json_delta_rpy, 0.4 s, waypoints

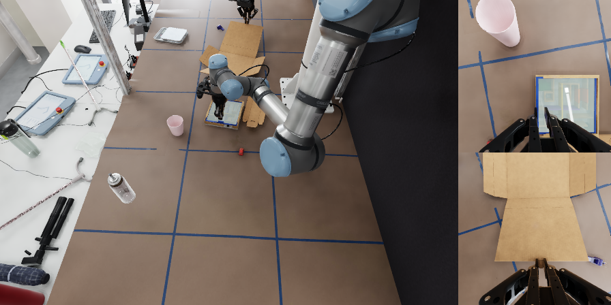R 316 -552 116, 0 -1 -100, 96 -30 0, 14. L 447 233 70, 0 0 -100, -19 -98 0, 20. Camera 372 1111 1020, 2 -57 -82, -100 -3 -1

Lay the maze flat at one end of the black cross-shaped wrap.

{"right": {"position": {"x": 31.4, "y": -9.0, "z": 0.9}, "rotation": {"roll": 0.0, "pitch": 0.0, "yaw": 6.6}, "grip": 0.00}, "left": {"position": {"x": 0.2, "y": -0.2, "z": 0.4}, "rotation": {"roll": -0.2, "pitch": -0.2, "yaw": -0.3}}}
